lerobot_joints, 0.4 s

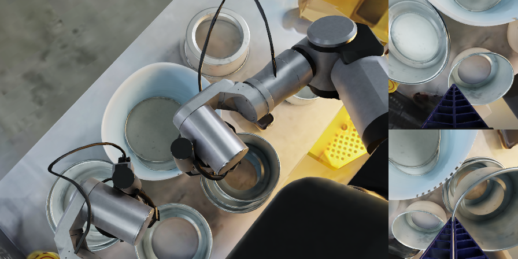R joints -52 -46 56 -123 -64 96 31, 233 -110 185, -5 -1 -100, -65 -76 3, 4. L joints -58 37 -59 -107 59 96 58, 297 84 169, 0 0 -100, -70 -72 0, 0. Camera 190 3 1087, 15 -18 -97, -76 -65 0
{"right_j1.pos": -51.7, "right_j2.pos": -45.5, "right_j3.pos": 56.1, "right_j4.pos": -122.8, "right_j5.pos": -64.3, "right_j6.pos": 96.5, "right_j7.pos": 31.1, "right_grip.pos": 4, "left_j1.pos": -57.6, "left_j2.pos": 37.3, "left_j3.pos": -59.0, "left_j4.pos": -107.1, "left_j5.pos": 59.5, "left_j6.pos": 96.0, "left_j7.pos": 58.4, "left_grip.pos": 0}

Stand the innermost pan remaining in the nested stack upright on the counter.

{"right_j1.pos": -50.6, "right_j2.pos": -48.7, "right_j3.pos": 55.6, "right_j4.pos": -123.9, "right_j5.pos": -65.0, "right_j6.pos": 95.5, "right_j7.pos": 28.6, "right_grip.pos": 0, "left_j1.pos": -57.6, "left_j2.pos": 37.3, "left_j3.pos": -59.0, "left_j4.pos": -107.1, "left_j5.pos": 59.5, "left_j6.pos": 96.0, "left_j7.pos": 58.4, "left_grip.pos": 0}
